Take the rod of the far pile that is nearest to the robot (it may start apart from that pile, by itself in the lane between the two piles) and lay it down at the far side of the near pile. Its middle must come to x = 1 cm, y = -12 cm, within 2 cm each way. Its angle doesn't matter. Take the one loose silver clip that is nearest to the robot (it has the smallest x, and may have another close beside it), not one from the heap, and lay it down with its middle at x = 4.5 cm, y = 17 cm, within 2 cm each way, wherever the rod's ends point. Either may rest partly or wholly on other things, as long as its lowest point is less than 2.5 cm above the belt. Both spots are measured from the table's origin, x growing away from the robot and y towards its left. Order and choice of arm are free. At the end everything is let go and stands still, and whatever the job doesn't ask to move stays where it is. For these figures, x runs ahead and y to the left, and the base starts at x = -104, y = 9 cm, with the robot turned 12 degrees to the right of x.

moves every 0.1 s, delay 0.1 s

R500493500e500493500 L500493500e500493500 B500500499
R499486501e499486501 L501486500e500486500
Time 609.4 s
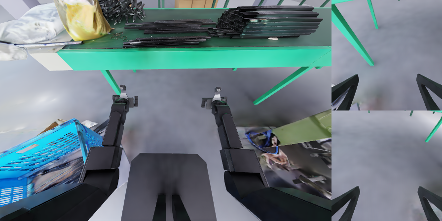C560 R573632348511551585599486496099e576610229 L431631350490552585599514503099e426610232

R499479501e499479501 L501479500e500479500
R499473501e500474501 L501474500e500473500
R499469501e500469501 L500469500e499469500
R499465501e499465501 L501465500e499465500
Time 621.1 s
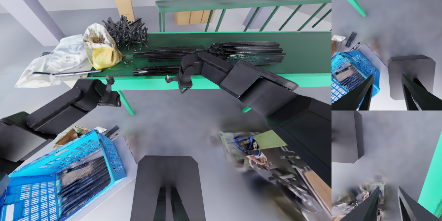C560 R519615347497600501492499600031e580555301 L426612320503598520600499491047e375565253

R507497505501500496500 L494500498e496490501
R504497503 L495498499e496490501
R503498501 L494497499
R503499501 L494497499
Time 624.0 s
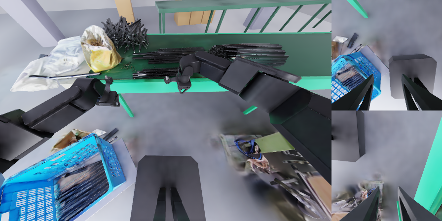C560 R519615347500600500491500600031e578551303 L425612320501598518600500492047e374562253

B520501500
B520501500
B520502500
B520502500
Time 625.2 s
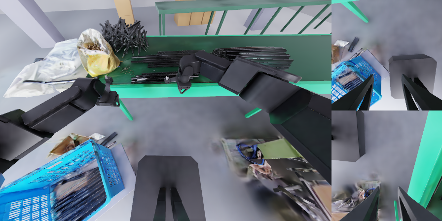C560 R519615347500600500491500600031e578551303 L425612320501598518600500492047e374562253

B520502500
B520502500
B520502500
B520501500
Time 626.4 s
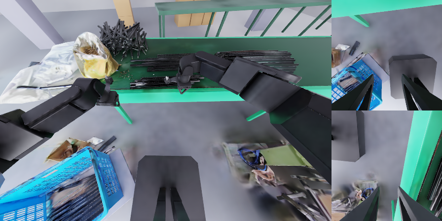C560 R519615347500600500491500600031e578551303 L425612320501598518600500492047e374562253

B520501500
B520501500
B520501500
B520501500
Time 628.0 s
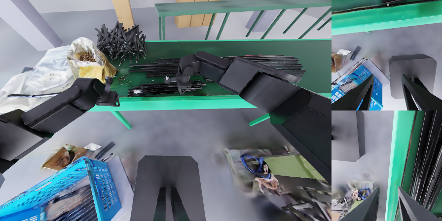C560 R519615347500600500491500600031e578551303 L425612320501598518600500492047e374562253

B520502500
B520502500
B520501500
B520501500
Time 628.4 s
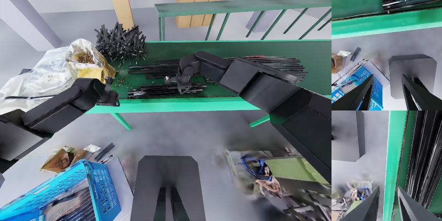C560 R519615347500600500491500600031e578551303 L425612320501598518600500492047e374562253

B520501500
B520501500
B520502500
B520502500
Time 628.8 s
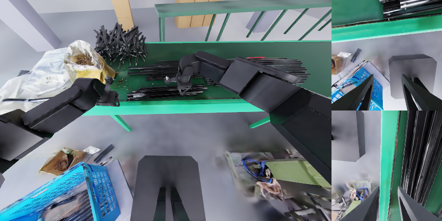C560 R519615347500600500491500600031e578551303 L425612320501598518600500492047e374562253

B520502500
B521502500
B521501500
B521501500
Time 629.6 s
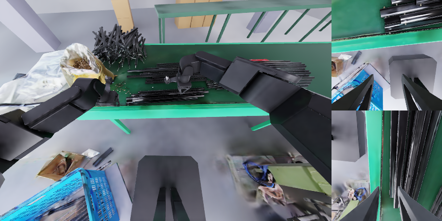C560 R519615347500600500491500600031e578551303 L425612320501598518600500492047e374562253

B520502500
B520502500
B520502500
B520501500
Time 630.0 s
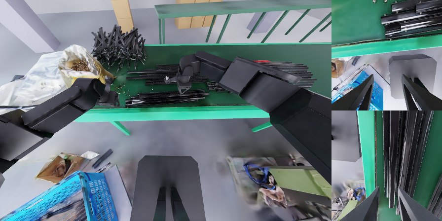C560 R519615347500600500491500600031e578551303 L425612320501598518600500492047e374562253

B520501500
B520501500
B520501500
B520501500
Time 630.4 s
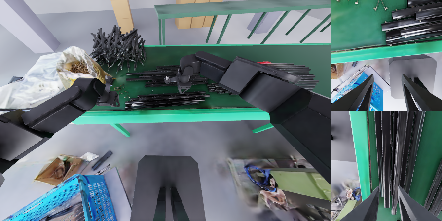C560 R519615347500600500491500600031e578551303 L425612320501598518600500492047e374562253

B521502500
B521502500
B521502500
B520502500
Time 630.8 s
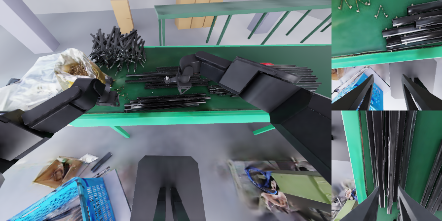C560 R519615347500600500491500600031e578551303 L425612320501598518600500492047e374562253

B520501500
B520501500
B520501500
B520501500
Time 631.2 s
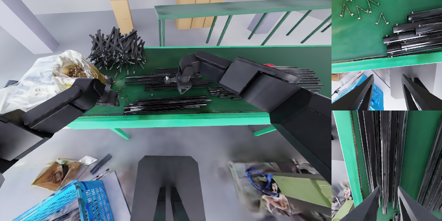C560 R519615347500600500491500600031e578551303 L425612320501598518600500492047e374562253

B520501500
B520502500
B520502500
B520502500
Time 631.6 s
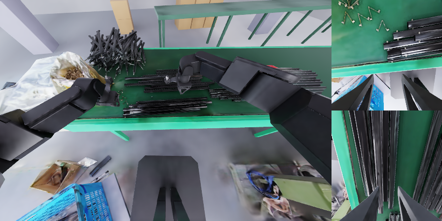C560 R519615347500600500491500600031e578551303 L425612320501598518600500492047e374562253

B520502500
B520501500
B520501500
B521501500
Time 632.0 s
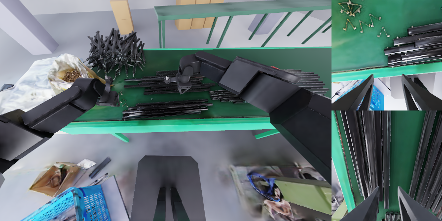C560 R519615347500600500491500600031e578551303 L425612320501598518600500492047e374562253

B521501500
B521501500
B520502500
B520502500
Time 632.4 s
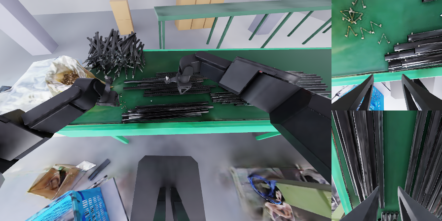C560 R519615347500600500491500600031e578551303 L425612320501598518600500492047e374562253

B520502500
B520502500
B520501500
B520501500
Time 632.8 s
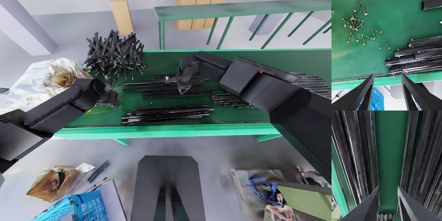C560 R519615347500600500491500600031e578551303 L425612320501598518600500492047e374562253

B520501500
B520501500
B520501500
B515501500
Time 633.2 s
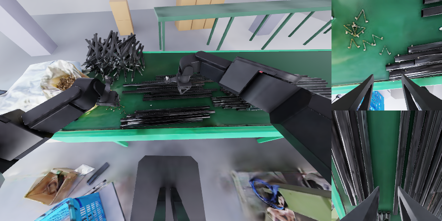C560 R519615347500600500491500600031e578551303 L425612320501598518600500492047e374562253

B510501500
B506501500
hold
hold
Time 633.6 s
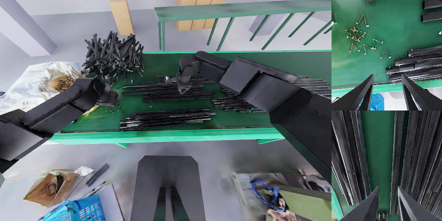C560 R519615347500600500491500600031e578551303 L425612320501598518600500492047e374562253

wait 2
R499504502 L500505501499508500500
R498509505 L500512502498516501500
R498513507 L495516502497517503500
R495513506e486491507 L492516502496516504500e495480509
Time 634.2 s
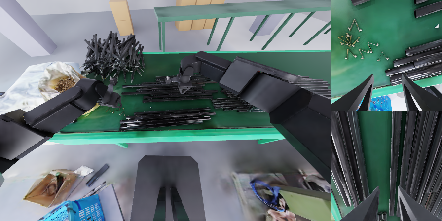C560 R521617349500600500492500600031e578551303 L427615320504598517597500476047e374561254

R490513504e484491507 L492514502497516503500e495479511
R495512506 L489513503497517505500
R494507510 L491516502496516503500
R493507508 L494517502497517503500
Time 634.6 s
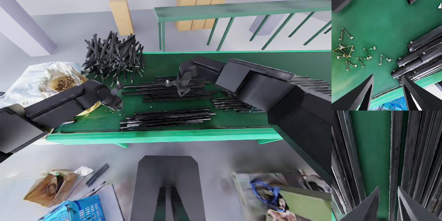C560 R520624350499600499492501600031e574550304 L426621321505599512587502451047e373556257

R493509506 L495516503497517503500
R493511505 L495516503497517504500
R494513502500500500500 L497516505498517503500e506494516
R494514501 L502517504498518502500e507495517
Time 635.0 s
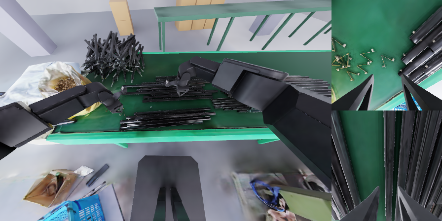C560 R519627353498600500493500600031e570551305 L424627321504600506572502430047e374555260

R495515500 L499517503497518503500
R494518498 L500518502497518503500
R494514495 L500511502499510502500
R495514494 L501509502499508501500
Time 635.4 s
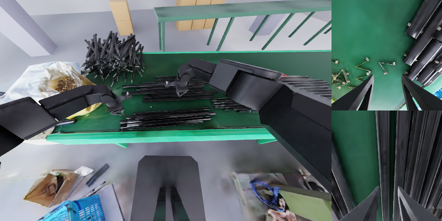C560 R519631355498600502493498600031e567551306 L424633322502600502552501415047e377554265

R495514495 L501509502498512501500
R495514495 L501510503498512502500
R493511493 L502506503500506502500
R494510494 L502505502
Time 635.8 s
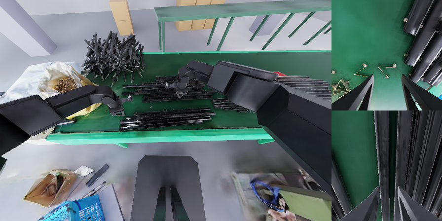C560 R519634355498600501494499600031e565552306 L424636322501600500540500408047e379555268

R494511495 L502507500
R495512494 L503509500
R494513493 L503510499
R494511494 L503509498
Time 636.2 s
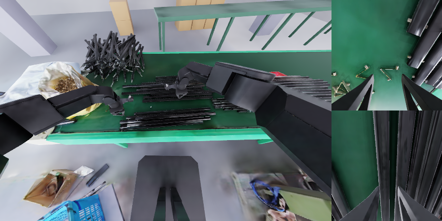C560 R519636355498600501494499600031e564553306 L424638323500600501540501408047e379555269

R494507494 L502506497
R493505495 L502505496
R493505494 L503505496
R493504494 L503505496
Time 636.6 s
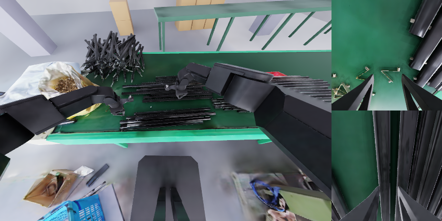C560 R519638355498600501494499600031e563553306 L423639323500600502540501408047e380556269

R493504494 L503504496
R494503495 L503503497
R496502497
R499500499
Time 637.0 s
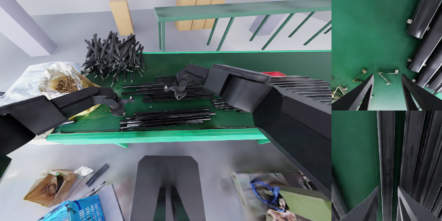C560 R518639354499600500493500600031e562554306 L424640323500600501539501408047e380556269

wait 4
R501500499 L501500500
R502501497 L503500501500501500500
R502505497 L503502501
R501507498 L501503501500501499500
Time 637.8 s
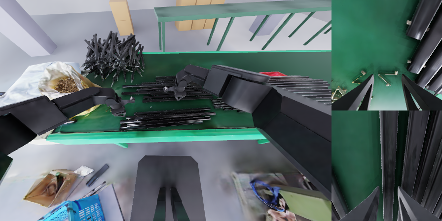C560 R517639353499600500492500600031e562554305 L425640323500600501539501408047e380557270

R504507501 L500503500
R504505502 L498504500
R501502501 L500502500
hold
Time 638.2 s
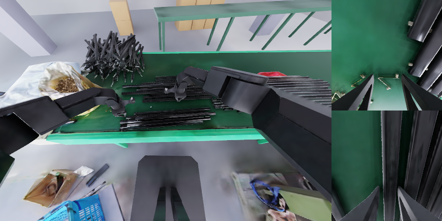C560 R518642352499600500492500600031e561555305 L425642323501600501538501407047e381557270

R500500500500500500479 L500499500500500500483
R499499500500500500479 L500499500500500500483
R500499500500500500488 L500499500500500500491
R499499500500500500491
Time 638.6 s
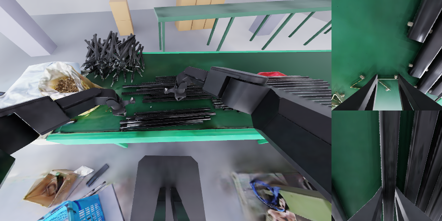C560 R518642352498600500492500600019e561555305 L425642323501600501538501407034e381557270

R500499500500500500491
R500499500500500500491
R499495502 L500495500500500500507
R499491504 L500491500
R499484504 L500483501
R499477506 L501477501
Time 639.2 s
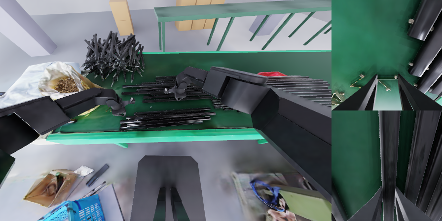C560 R518642352500600499492501600020e561555305 L425642322499600500538500408034e381557270

R500482505 L502479503
R501485508 L499484504
R507488510 L499489504
R508488510 L499490503
